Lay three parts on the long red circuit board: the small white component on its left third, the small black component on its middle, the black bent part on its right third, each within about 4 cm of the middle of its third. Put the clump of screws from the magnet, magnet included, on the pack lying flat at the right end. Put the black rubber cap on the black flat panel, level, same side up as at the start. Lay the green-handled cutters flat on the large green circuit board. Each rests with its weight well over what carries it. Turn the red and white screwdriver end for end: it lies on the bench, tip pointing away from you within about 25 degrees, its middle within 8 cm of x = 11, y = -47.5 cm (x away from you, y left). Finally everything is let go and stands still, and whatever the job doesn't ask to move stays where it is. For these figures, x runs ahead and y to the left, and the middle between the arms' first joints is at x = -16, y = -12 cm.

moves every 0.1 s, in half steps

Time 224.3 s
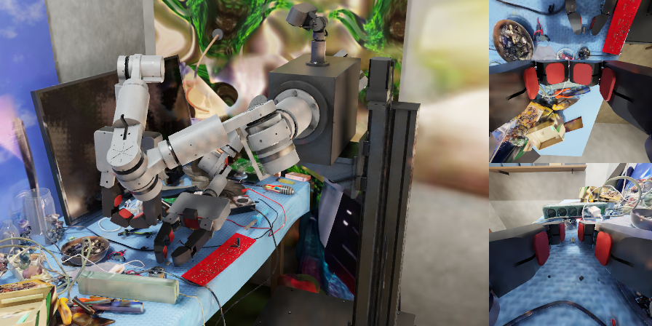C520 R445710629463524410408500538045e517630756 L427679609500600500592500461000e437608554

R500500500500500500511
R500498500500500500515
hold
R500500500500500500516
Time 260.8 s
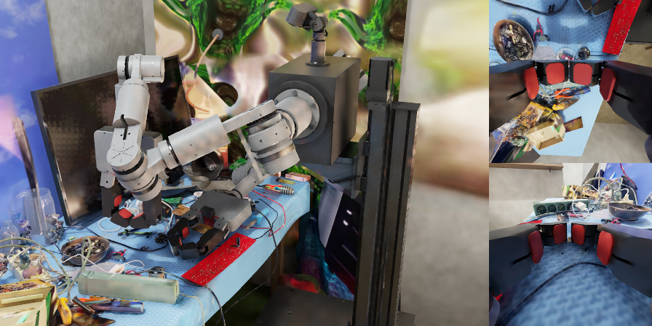C520 R450712639442525422420500559002e525640777 L427679609500600500592500461000e437608554

R500506500
R500506500
R500504500
R500504500
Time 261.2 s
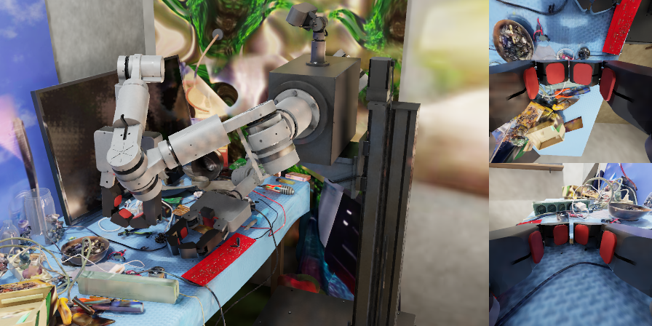C520 R449712639442524422420499559002e525640776 L427679609500600500592500461000e437608554

R503506501
R503504501
hold
R500500500
hold
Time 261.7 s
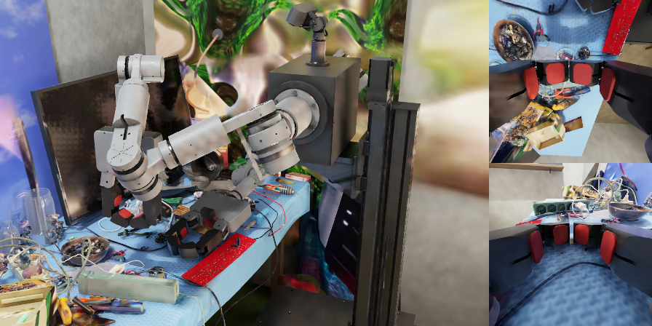C520 R449712639442524422420499559002e525640776 L427679609500600500592500461000e437608554

R501496502
R501490502
R500480500
R500474500
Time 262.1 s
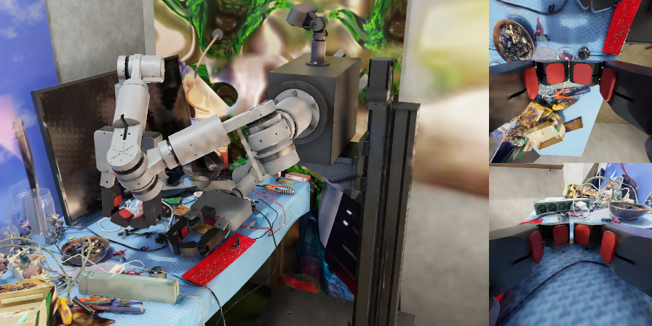C520 R450711639443526422419500559002e525639778 L427679609500600500592500461000e437608554

R500480500
R498478501
R500474500
R498480501
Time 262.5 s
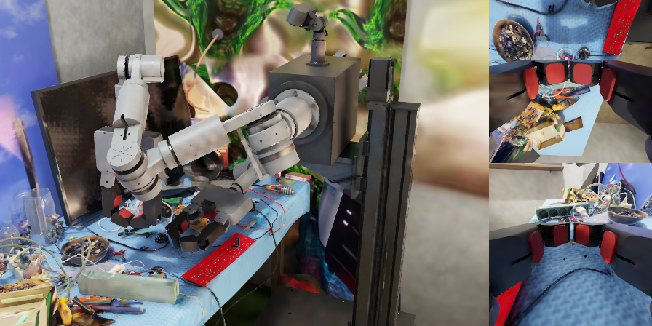C520 R450706639443526422419500559002e525637780 L427679609500600500592500461000e437608554

R498490501
hold
hold
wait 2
R505494491
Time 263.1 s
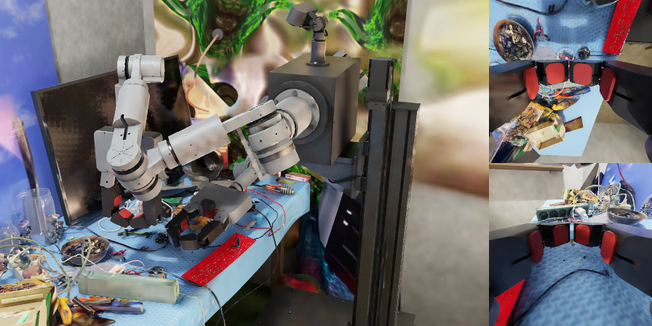C520 R450705639443526422419500559002e524636780 L427679609500600500592500461000e437608554

R511490480500496500499
R512488478
R512488478502496499499
R512488478502496499499
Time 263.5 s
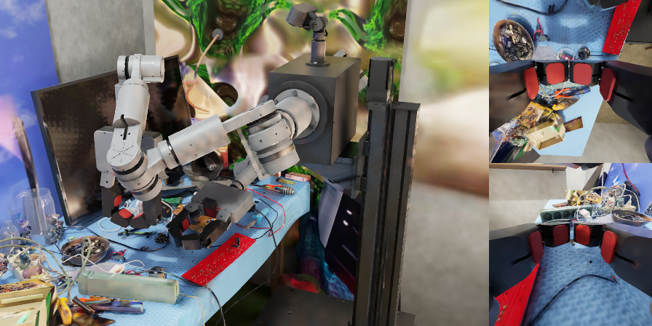C520 R453703635445527421418500557002e524635779 L427679609500600500592500461000e437608554

R512488478500496500499
R512488478500496500499
R510492483e489486489
R510492481500496500499e490488487
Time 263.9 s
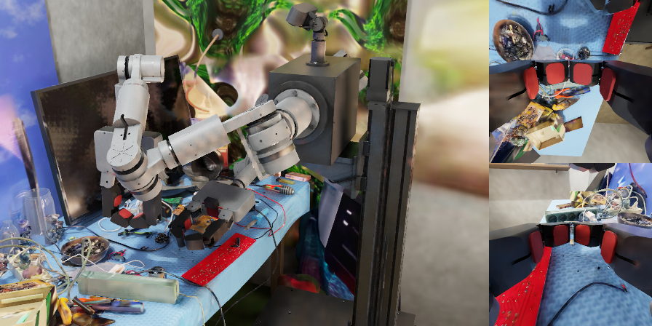C520 R455702631447527420416500555002e522634777 L427679609500600500592500461000e437608554

R512494478
R514494475500496500499
R514494475502494499499
R515492474
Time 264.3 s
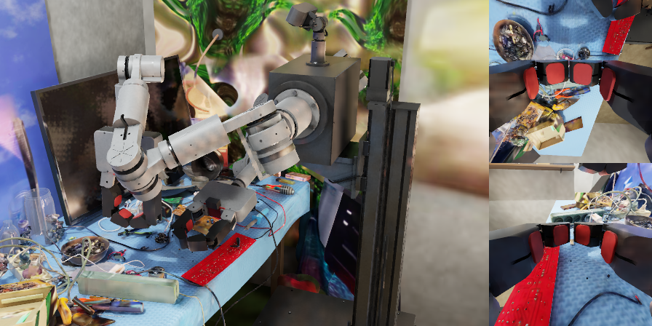C520 R458700626449528418415499552002e521633775 L427679609500600500592500461000e437608554

R514494477500496500499
R514494475500496500499
R510494483
R510500483499496498499
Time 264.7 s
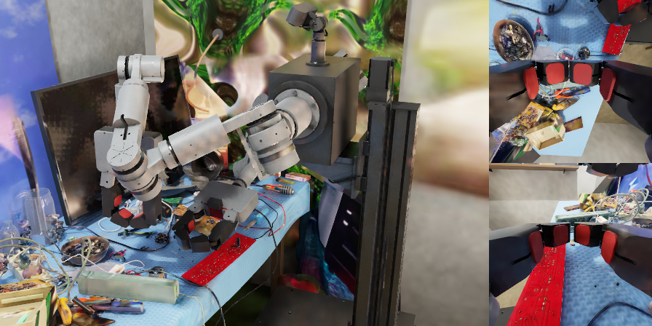C520 R460699622452528417413499550002e520633772 L427679609500600500592500461000e437608554

R512504478501496497499
R515506474502494499499
R514504475
R514504477500496500499
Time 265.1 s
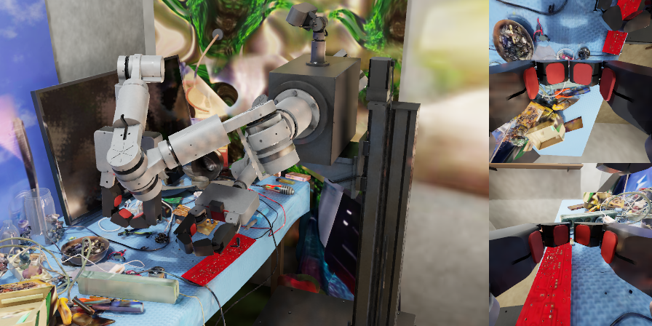C520 R462699618454528416412499548002e520633770 L427679609500600500592500461000e437608554

R511504480
R508504484500496500499
R509508485
R510510487
